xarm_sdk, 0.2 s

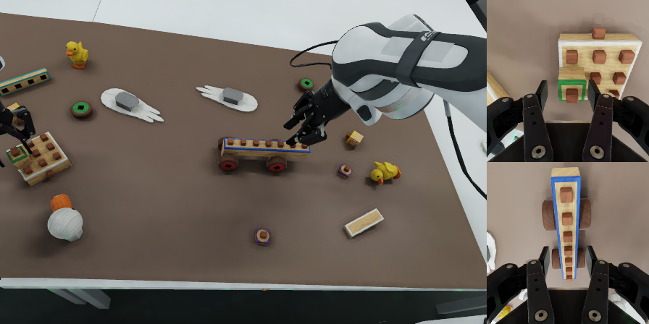R 468 -210 123, -4 43 -90, -100 -2 4, 47. L 389 399 61, -20 -17 -96, 65 -76 0, 54. Camera 8 11 714, 52 -15 -84, -2 -99 16
right.set_servo_cartesian([467.8, -209.9, 123.3, 177.7, 25.5, -90.0])
right.set_gripper_position(458)
left.set_servo_cartesian([389.2, 399.4, 60.7, -179.7, 15.3, 40.7])
left.set_gripper_position(520)

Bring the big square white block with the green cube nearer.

right.set_servo_cartesian([468.0, -209.6, 123.3, 177.7, 25.6, -90.0])
left.set_servo_cartesian([393.0, 396.5, 56.2, -180.3, 15.6, 40.7])
left.set_gripper_position(480)
